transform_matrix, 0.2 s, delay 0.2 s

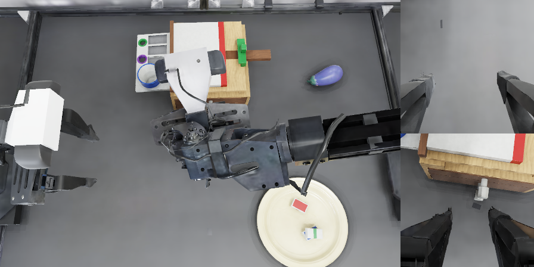R 95 9 137, 59 -2 -81, 12 -99 11, 33. L -3 179 206, 0 -58 -82, -100 0 0, 59. Camera -116 8 679, 30 1 -95, -1 -100 -1
right matrix: 0.799 0.121 0.589 0.095 0.161 -0.987 -0.016 0.009 0.579 0.107 -0.808 0.137; gripper: 0.033
left matrix: 0.003 -1.000 0.003 -0.003 -0.817 -0.004 -0.576 0.179 0.576 -0.001 -0.817 0.206; gripper: 0.059

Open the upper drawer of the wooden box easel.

right matrix: 0.718 0.018 0.696 0.090 0.037 -0.999 -0.012 -0.012 0.695 0.034 -0.718 0.109; gripper: 0.030
left matrix: 0.003 -1.000 0.002 -0.003 -0.817 -0.004 -0.576 0.179 0.576 0.000 -0.817 0.206
